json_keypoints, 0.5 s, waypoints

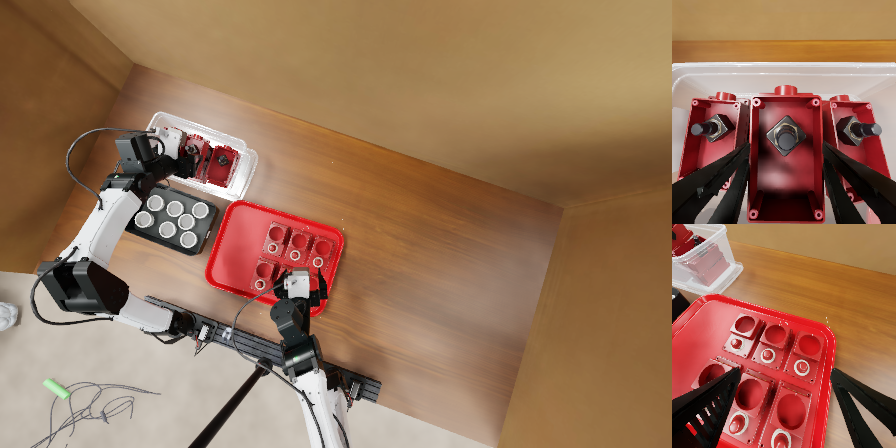R 282 -57 135, 70 27 -66, 36 -93 0, 93. L 499 398 114, 62 2 -79, 2 -100 -1, 67. Camera 365 -132 944, 10 4 -99, 34 -94 0
{"right": {"points": [197.1, -89.1, 213.9, 261.5, -4.0, 135.2, 301.9, -109.1, 135.3]}, "left": {"points": [424.9, 395.6, 207.9, 500.1, 354.9, 113.1, 498.4, 441.7, 114.3]}}

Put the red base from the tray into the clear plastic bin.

{"right": {"points": [197.2, -89.4, 213.9, 261.2, -3.8, 135.3, 302.1, -109.4, 135.2]}, "left": {"points": [425.2, 394.5, 196.8, 500.9, 370.9, 103.8, 500.9, 416.6, 103.5]}}
